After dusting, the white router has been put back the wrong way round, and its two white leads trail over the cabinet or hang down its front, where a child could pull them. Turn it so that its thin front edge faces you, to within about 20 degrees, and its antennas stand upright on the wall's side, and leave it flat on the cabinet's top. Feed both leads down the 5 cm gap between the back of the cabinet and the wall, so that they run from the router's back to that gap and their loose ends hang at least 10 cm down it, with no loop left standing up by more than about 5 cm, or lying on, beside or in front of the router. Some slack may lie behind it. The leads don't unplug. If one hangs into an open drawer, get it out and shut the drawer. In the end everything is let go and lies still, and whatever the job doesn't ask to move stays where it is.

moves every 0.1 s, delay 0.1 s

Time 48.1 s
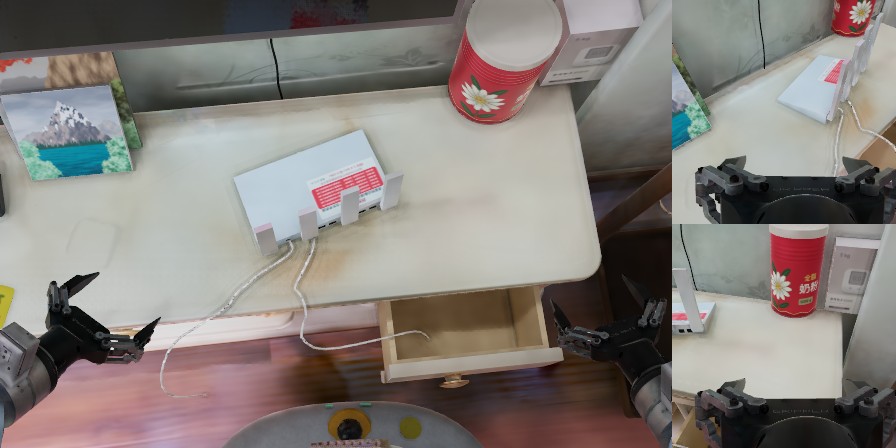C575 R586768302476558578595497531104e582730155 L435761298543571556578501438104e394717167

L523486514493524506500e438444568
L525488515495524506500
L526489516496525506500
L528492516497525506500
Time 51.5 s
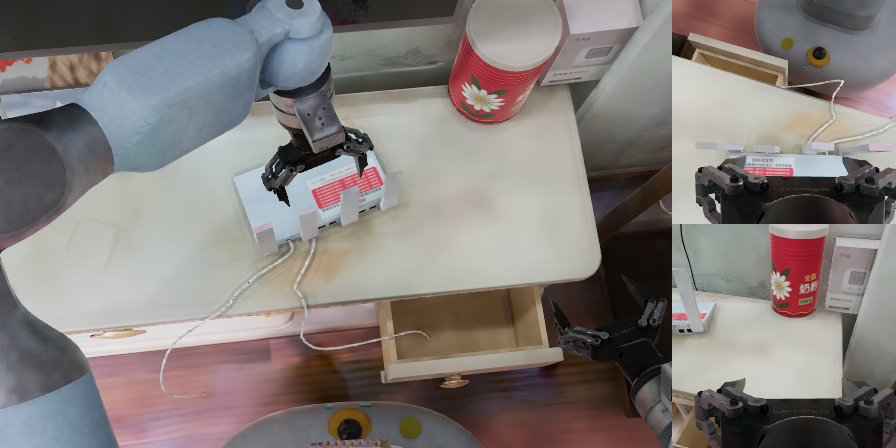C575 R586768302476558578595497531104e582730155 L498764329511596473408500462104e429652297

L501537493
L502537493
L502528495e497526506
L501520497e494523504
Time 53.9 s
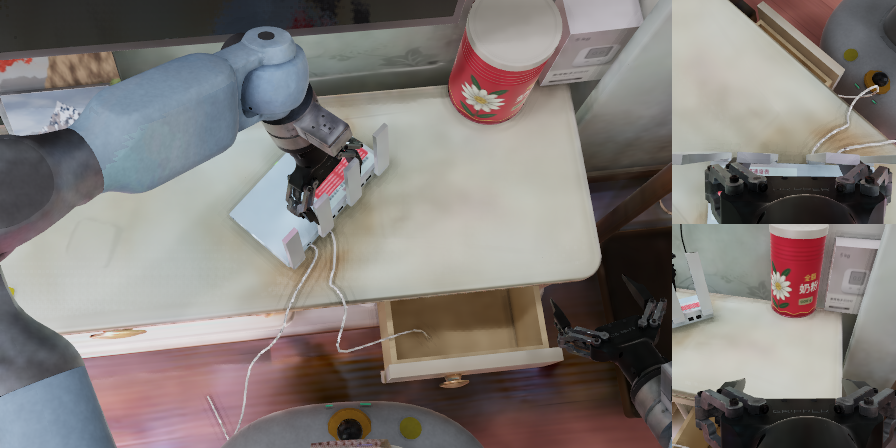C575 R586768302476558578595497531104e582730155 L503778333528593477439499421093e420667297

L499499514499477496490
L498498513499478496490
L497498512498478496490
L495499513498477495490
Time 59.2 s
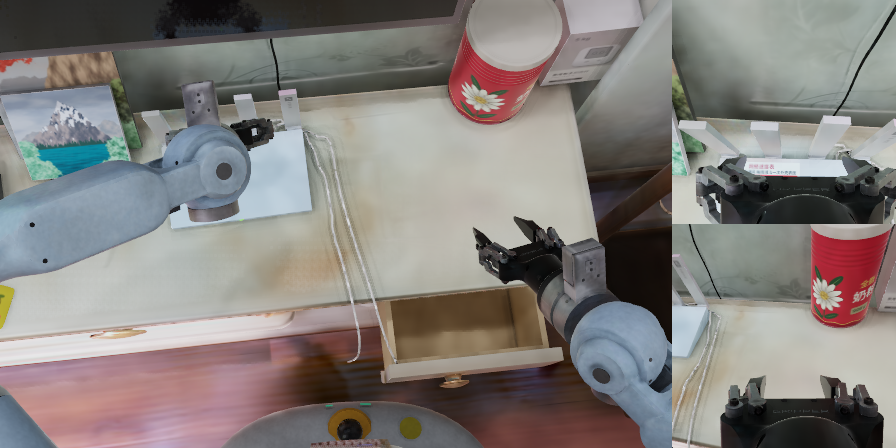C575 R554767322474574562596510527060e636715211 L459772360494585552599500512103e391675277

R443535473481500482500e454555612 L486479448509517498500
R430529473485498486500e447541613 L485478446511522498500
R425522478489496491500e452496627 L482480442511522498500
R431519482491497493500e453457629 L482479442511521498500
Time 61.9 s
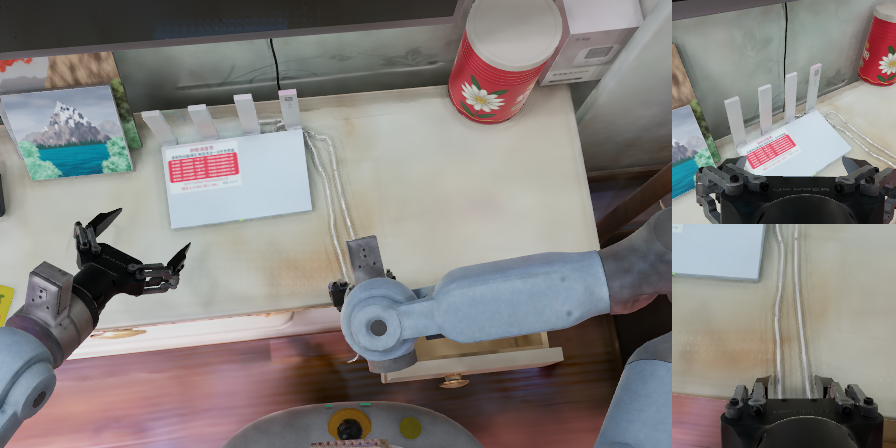C575 R509798308493594533598500522049e601705294 L443752319536562570589500454103e370685191

R500507499e492490508
R500500500
R500500500
hold
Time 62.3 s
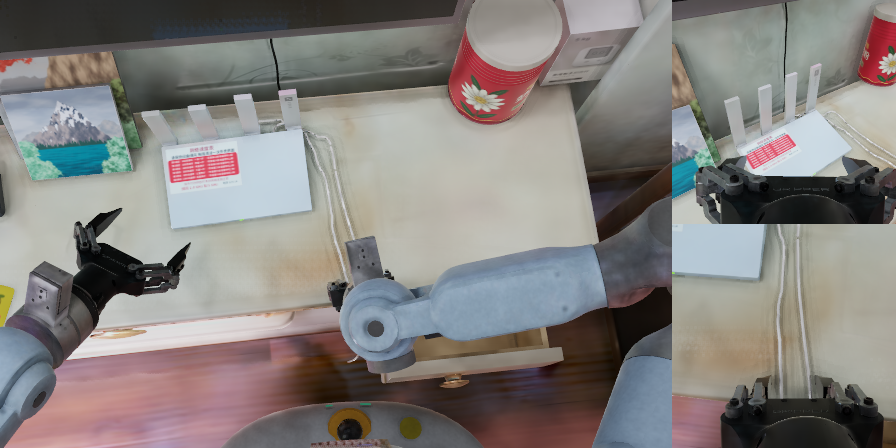C575 R508799308492594533598500522049e599703296 L443752319536562570589500454103e370685191

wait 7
R500502500
R500502500
R500502500500500501460
R500502500500500501460
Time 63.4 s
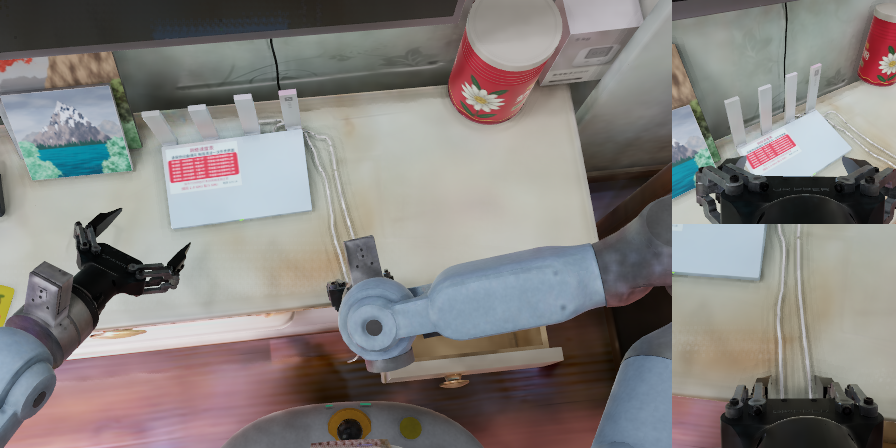C575 R508799309493594533598500522043e599703296 L443752319536562570589500454103e370685191

R500500498500500501462
R502500498500500500482
R501500498
hold
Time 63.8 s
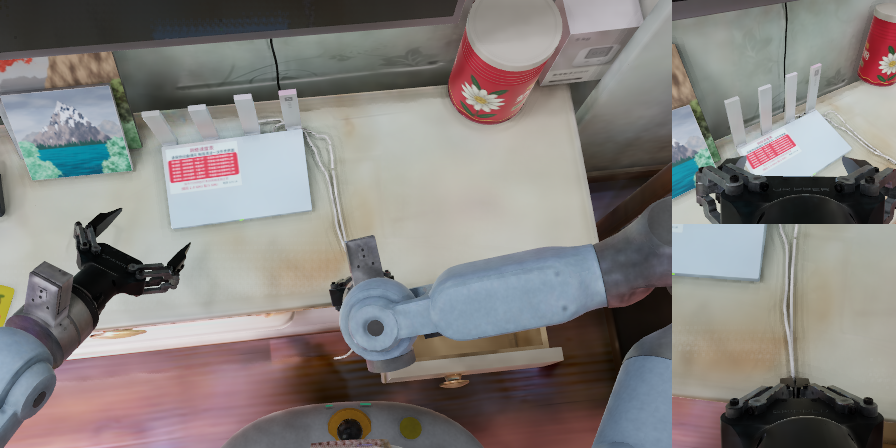C575 R508799309492594533598500522003e599703296 L443752319536562570589500454103e370685191

hold
hold
hold
R501502499
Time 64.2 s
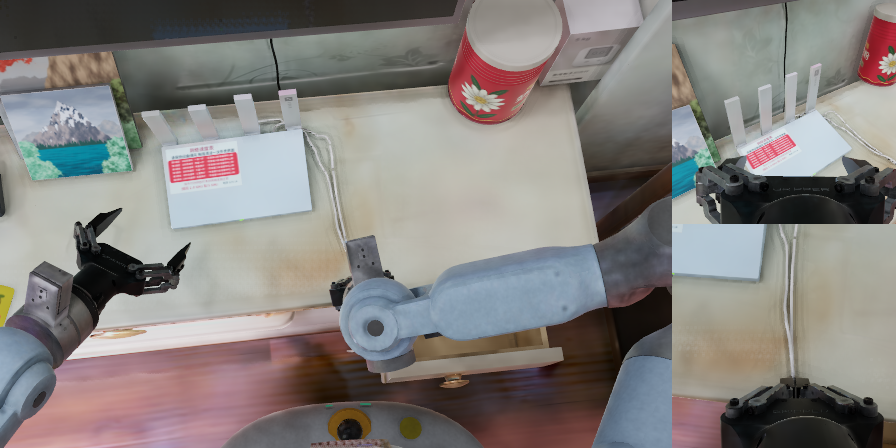C575 R508799309492594533598500522003e599703296 L443752319536562570589500454103e370685191

R501503499
R500504499
R500500500
hold
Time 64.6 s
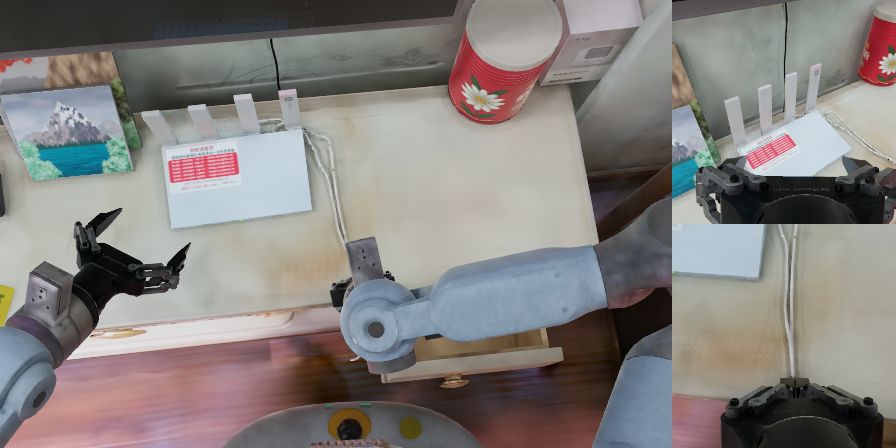C575 R508800308492594533597500522003e599703296 L443752319536562570589500454103e370685191

hold
hold
hold
hold
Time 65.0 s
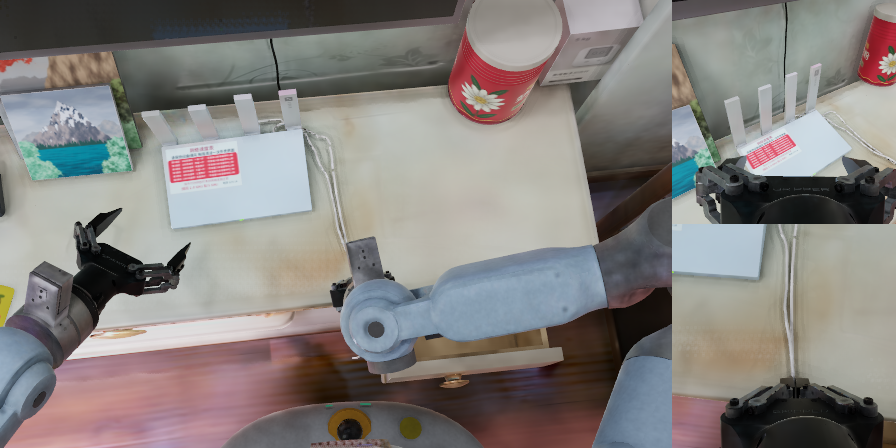C575 R508800308492594533597500522003e599703296 L443752319536562570589500454103e370685191

hold
hold
hold
hold
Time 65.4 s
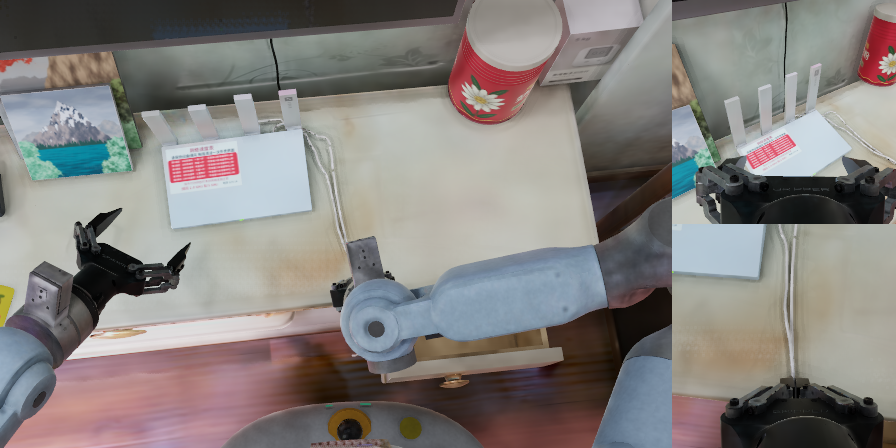C575 R508800308492594533597500522003e600703296 L443752319536562570589500454103e370685191

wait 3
R500496504501499500498
R500493507
R499482516503496501498
R498472524505494502498e508473503
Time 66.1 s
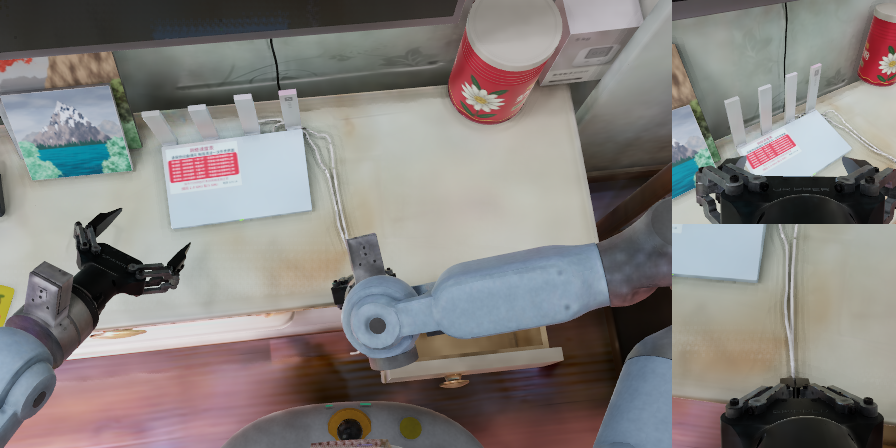C575 R509798310492594533597500524003e601701296 L443752319536562570589500454103e370685191

R498463533509492503498e516468499
R499459537511490504498
R500457540514488507498
R499454544517486509498
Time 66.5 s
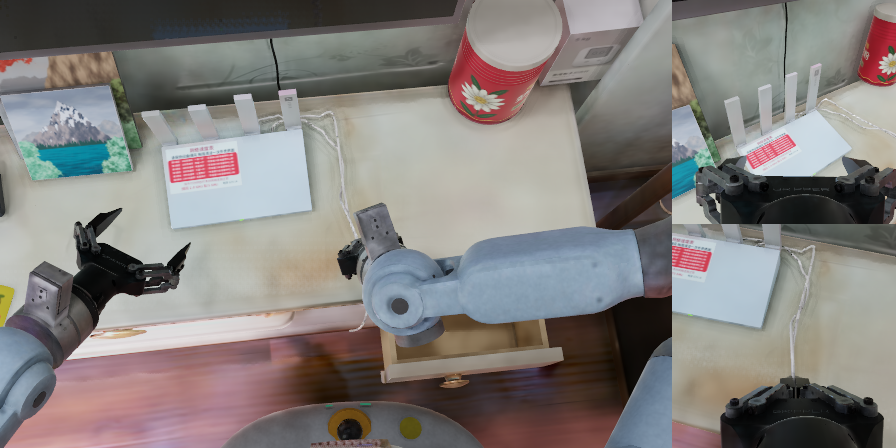C575 R508781326479586546592501539003e610690292 L443752319536562570589500454103e370685191

R501457540518486508498
R501460539520487507498e533494472
R501467535523488505498e526504476
R501474532525489504498
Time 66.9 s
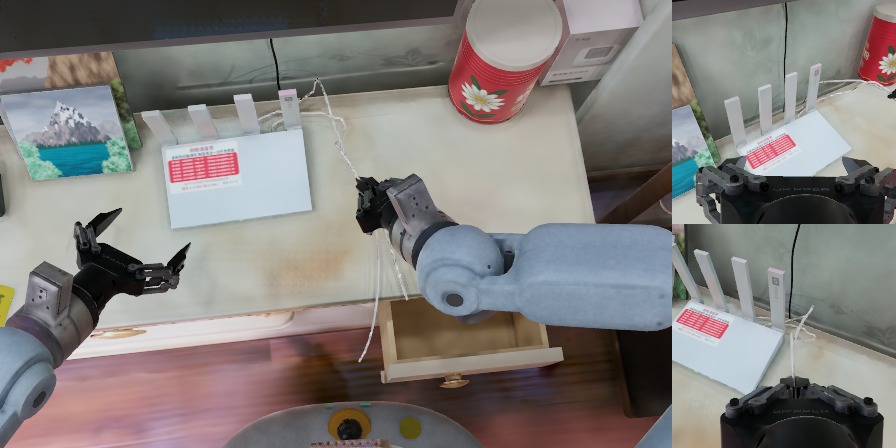C575 R509766342463570562584496555003e621685284 L443752319536562570589500454103e370685191

R500481526526490502498
R503485527528491501498
R502486526528491501498e505517491
R504487528528492501498e503519493
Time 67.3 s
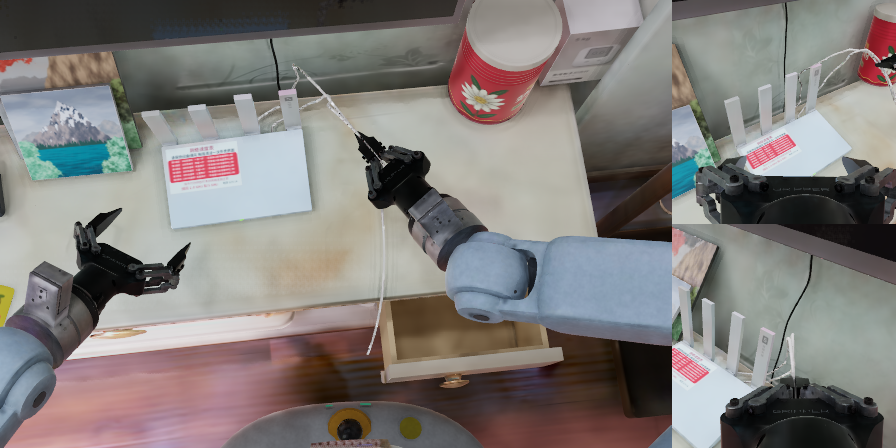C575 R508754355449535579573470561003e625688278 L443752319536562570589500454103e370685191

R503486529528492502498
R503487530528492502498
R502488530528492501498
R503488531527492501498
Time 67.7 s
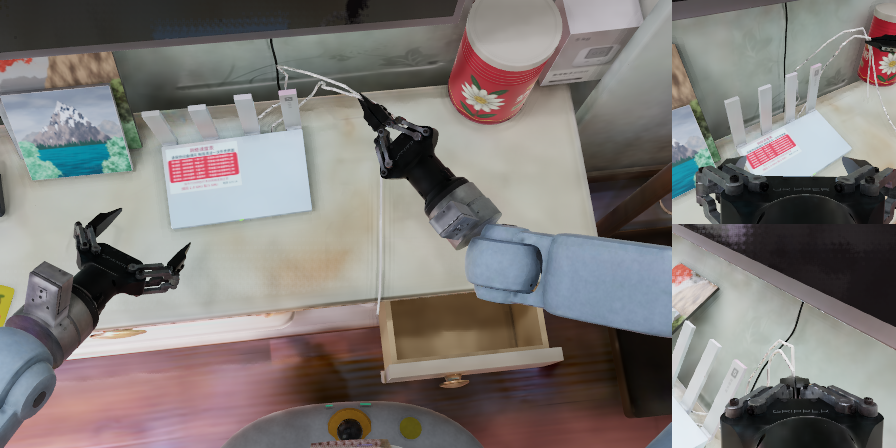C575 R508746366438500579567447552003e623695279 L443752319536562570589500454103e370685191

R501490535521494500498e485521509
R500493539515497500498e483521509
R496492542508499501498
R493495542503500500498
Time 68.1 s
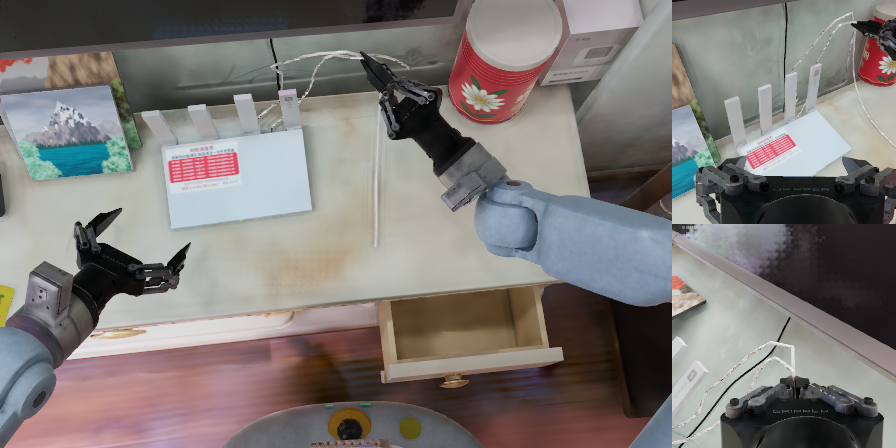C575 R508743379433484573564437544003e618701283 L443752319536562570589500454103e370685191

R493494539
R493492537e484511509
R495494526e489512504
R498496516
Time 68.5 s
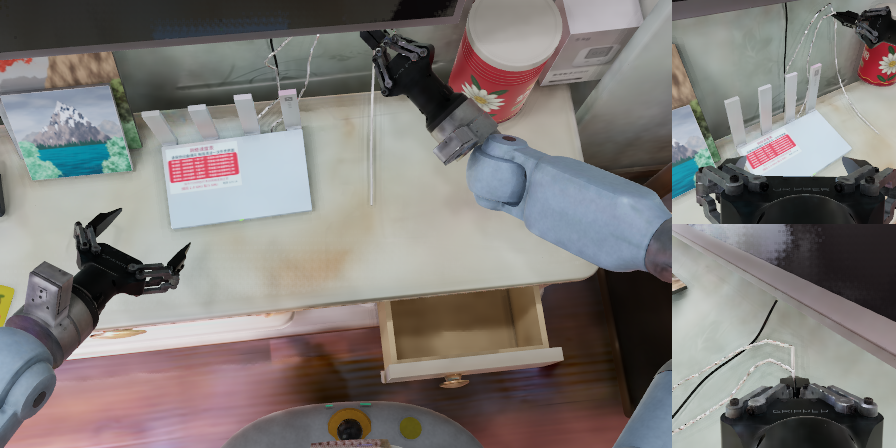C575 R506741394433483572563435543003e612703288 L443752319536562570589500454103e370685191

R497500506
R497499501
R497499499
R497499499
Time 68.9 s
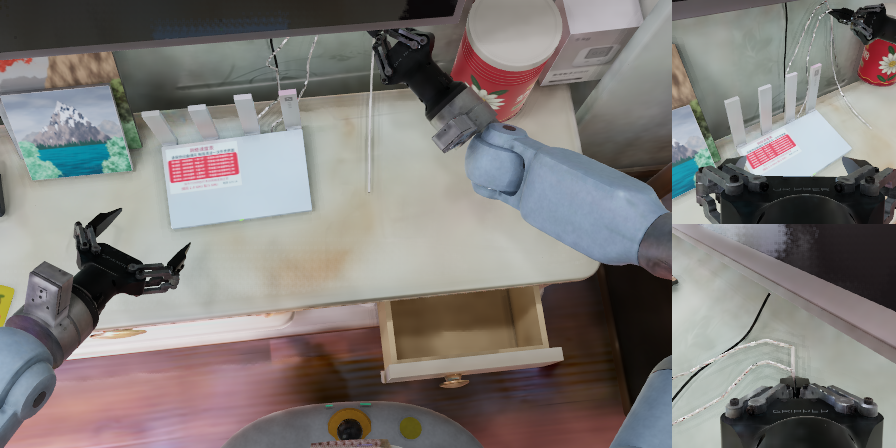C575 R507741397434483573563435542003e610705288 L443752319536562570589500454103e370685191

R497499499
R497498498
R498499499
R498499499
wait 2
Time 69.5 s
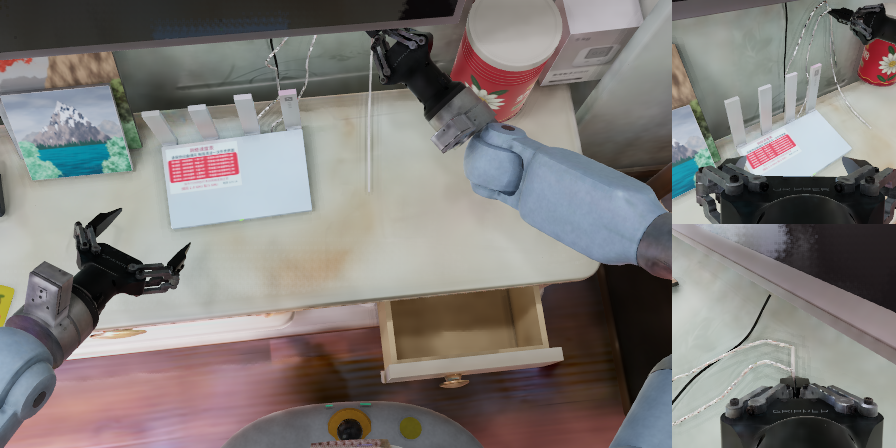C575 R506741396433482572564436543003e610705288 L443752319536562570589500454103e370685191

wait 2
R501506500
R503512500
R508527501
R511537502
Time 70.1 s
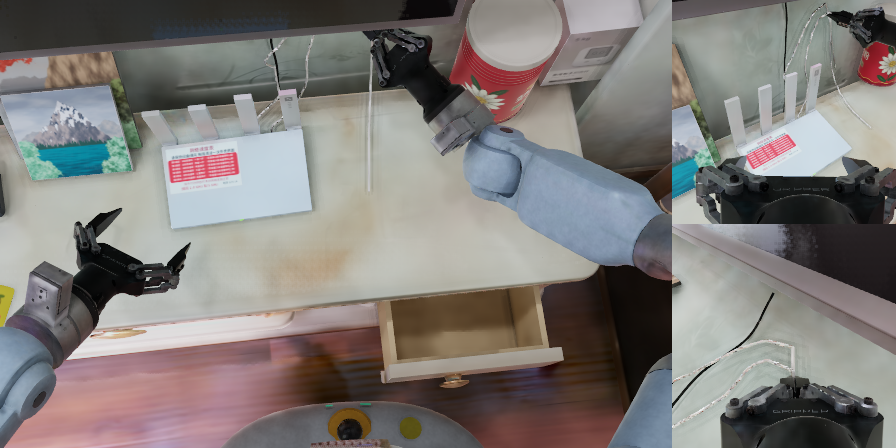C575 R507744396433481572564436542003e609708288 L443752319536562570589500454103e370685191

R513547502499501496498e494527491
R514547502498501494498e496526489
R516547504495502488498
R514548503494502482498
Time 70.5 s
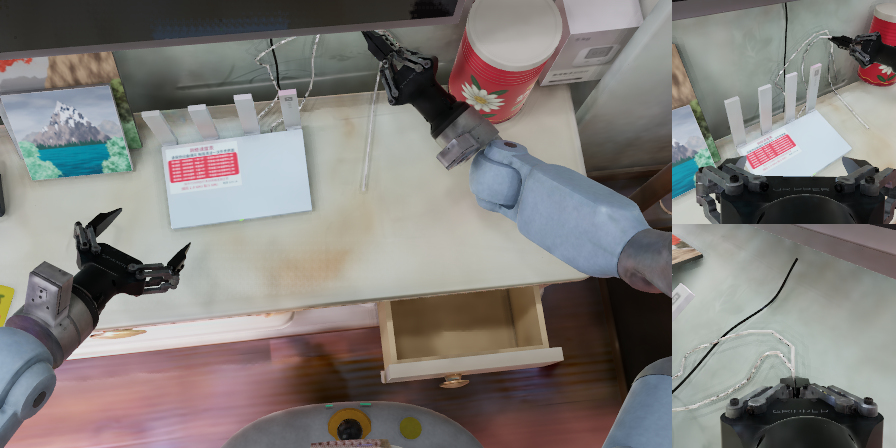C575 R510764396432491573558432545003e607715286 L443752319536562570589500454103e370685191

R515545502494502480498
R514545501493502479498e508496496
R513544500493502479498e506498497
R513542501493502480498
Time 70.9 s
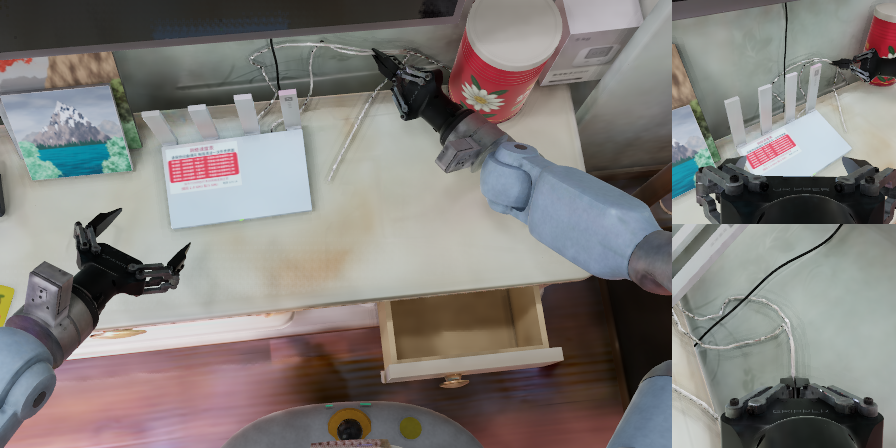C575 R515780397435515575540423550003e609713285 L443752319536562570589500454103e370685191

R509532500495501485498
R506519501497501490498
R501510499498500495498
R499503499
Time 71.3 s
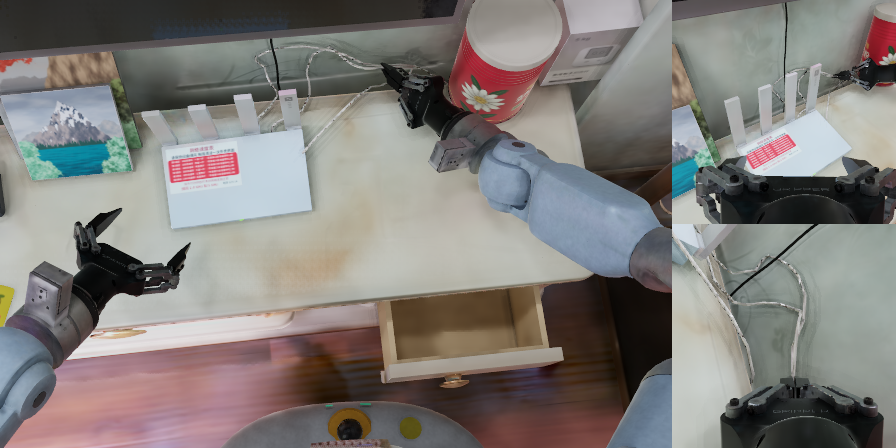C575 R519792397441532574527421555003e609712286 L443752319536562570589500454103e370685191

hold
hold
hold
hold
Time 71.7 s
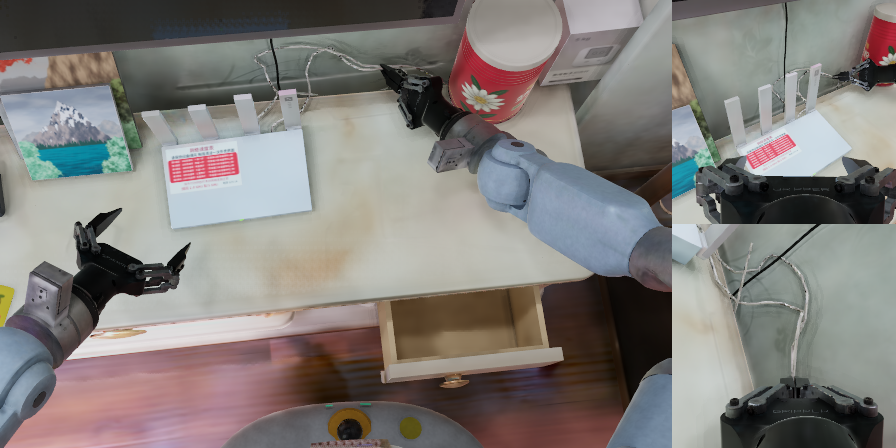C575 R519792397441533574526421556003e609712286 L443752319536562570589500454103e370685191

hold
hold
hold
hold
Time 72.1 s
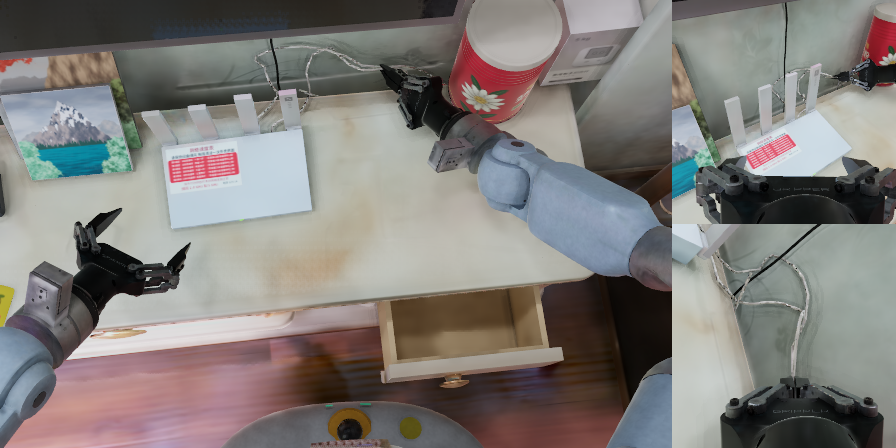C575 R519792397441533574526421556003e609712286 L443752319536562570589500454103e370685191

hold
hold
hold
hold
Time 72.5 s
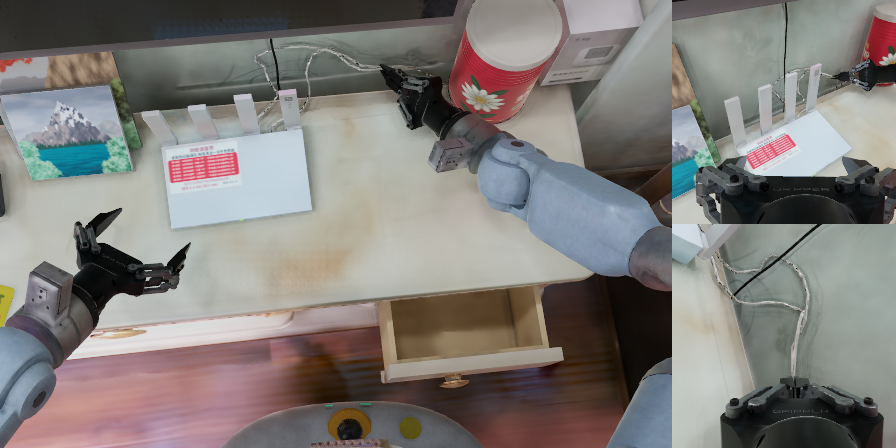C575 R519792397441533574526421556003e609712286 L443752319536562570589500454103e370685191

hold
hold
hold
hold
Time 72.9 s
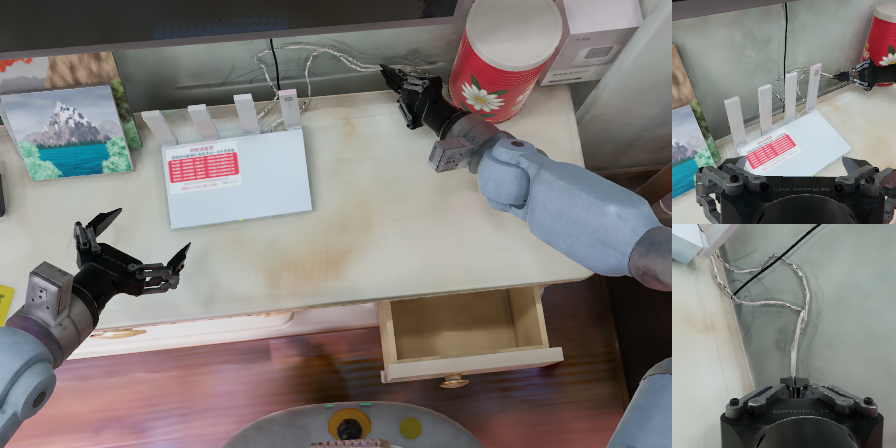C575 R519792397441533574526421556003e609712286 L443752319536562570589500454103e370685191

hold
hold
hold
hold
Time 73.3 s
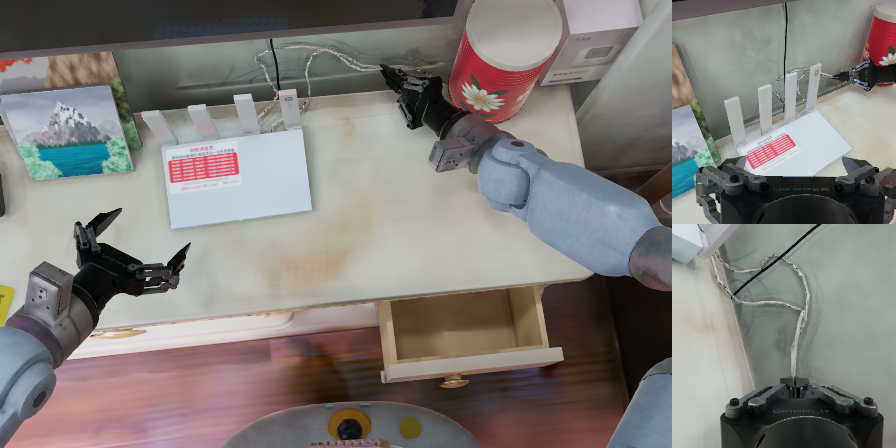C575 R519792397441533574526421556003e609712286 L443752319536562570589500454103e370685191

hold
hold
hold
hold
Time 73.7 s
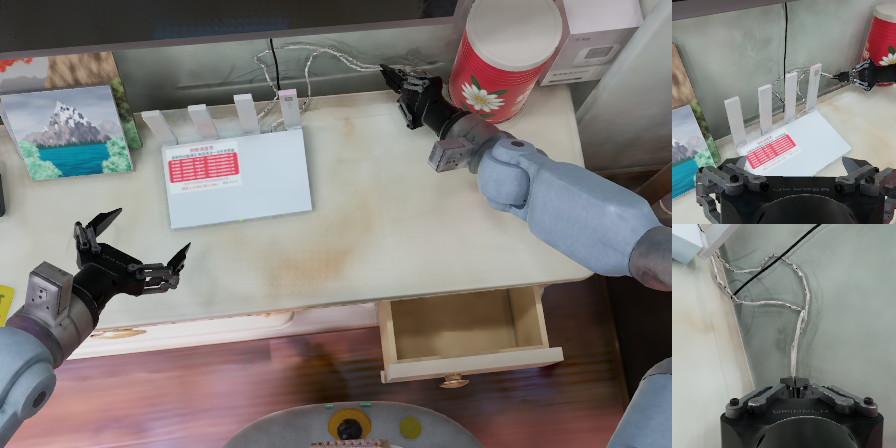C575 R519792397441533574526421556003e609712286 L443752319536562570589500454103e370685191

hold
hold
hold
hold
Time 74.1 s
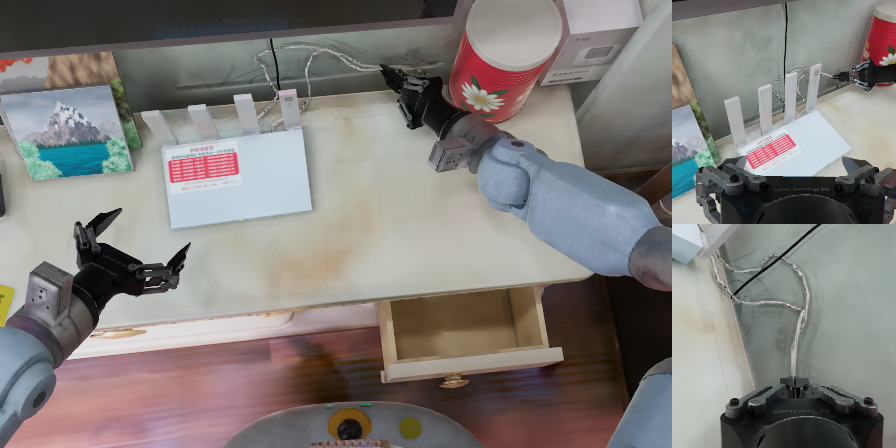C575 R519792397441533574526421556003e609712286 L443752319536562570589500454103e370685191

hold
hold
hold
hold
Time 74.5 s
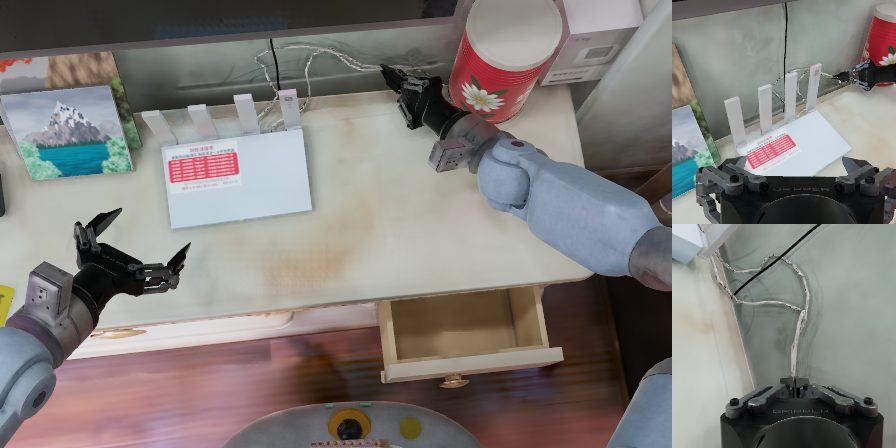C575 R519792397441533574526421556003e609712286 L443752319536562570589500454103e370685191

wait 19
R500500500500500500528
R500500500500500500528
R501500500500500500522
R501500500500500500506
hold
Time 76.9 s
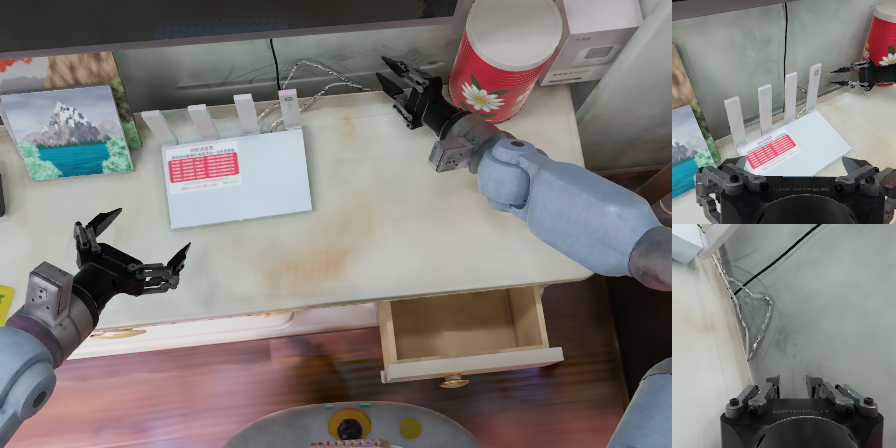C575 R519792397441533574526421556030e609712286 L443752319536562570589500454103e370685191

hold
hold
hold
hold
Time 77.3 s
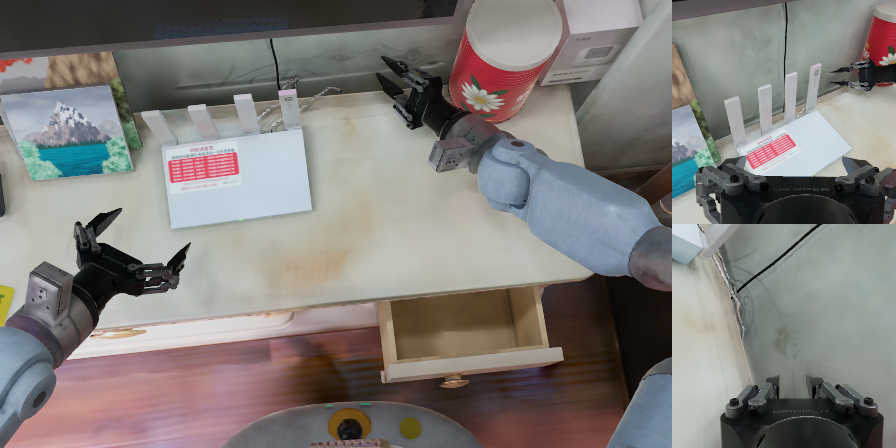C575 R519792397441533574526421556030e609712286 L443752319536562570589500454103e370685191

hold
hold
hold
hold
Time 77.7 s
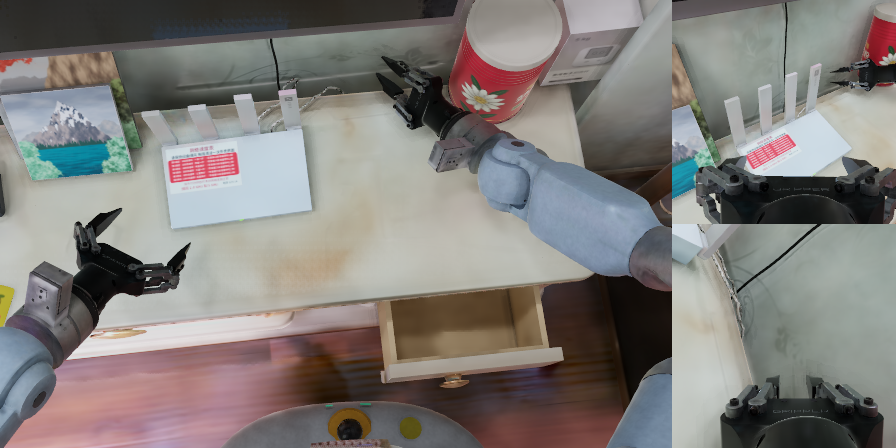C575 R519792397441533574526421556030e609712286 L443752319536562570589500454103e370685191

hold
hold
R500498494
R501495488
